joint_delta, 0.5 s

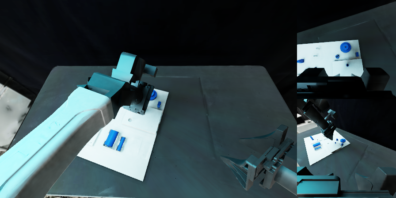R joints -6 61 47 -26 -34 -25, 298 -198 161, 69 49 -53, 58 -81 0, 73. L joints -21 120 104 -44 0 1, 456 75 93, 47 -19 -86, -37 -93 0, 38. Camera 238 19 530, 51 4 -86, 3 -100 -3

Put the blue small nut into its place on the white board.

L495524503515502499501
